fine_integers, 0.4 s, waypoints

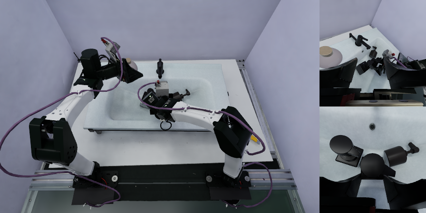R 340 0 90, 76 -1 -65, 3 -100 5, 63. L 419 118 277, 53 -84 -13, -72 -53 45, 87. Camera -112 12 854, 51 0 -86, 0 -100 0
34002,-3,9040,28219,820,12942,6333,41876,11756,27727,18003,-4911,12038,8726

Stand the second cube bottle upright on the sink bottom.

34758,-244,8370,27809,196,13356,5002,41880,11758,27724,18002,-4923,12046,8750
